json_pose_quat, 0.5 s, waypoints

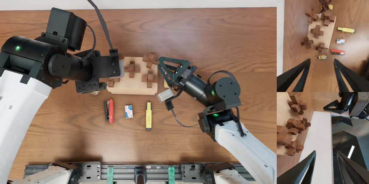R 348 -64 252, 62 78 1, -9 6 99, 52. L 317 118 239, 21 -28 -94, -97 -16 -17, 59. Camera 145 4 705, 25 1 -97, 0 -100 -1
{"right": {"position": [0.348, -0.064, 0.252], "rotation": [0.268, 0.196, 0.677, 0.657], "gripper": 0.052}, "left": {"position": [0.317, 0.118, 0.239], "rotation": [0.039, 0.741, -0.647, 0.174], "gripper": 0.059}}

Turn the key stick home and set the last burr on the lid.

{"left": {"position": [0.278, 0.148, 0.254], "rotation": [0.023, 0.866, -0.456, 0.206], "gripper": 0.060}}
